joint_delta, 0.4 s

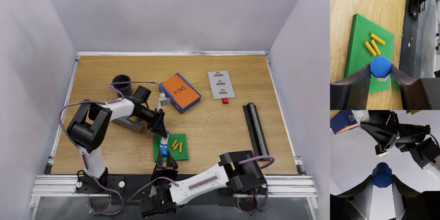R joints 105 108 71 -59 68 -60, 85 32 163, 90 20 -39, -5 93 36, 30. L joints -27 105 57 -22 64 12, 213 26 75, -29 -86 -42, -64 -16 76, 30. Camera -172 17 979, 49 1 -87, 0 -100 -1

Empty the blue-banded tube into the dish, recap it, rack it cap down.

R500500500500500500470 L495446470548455502470
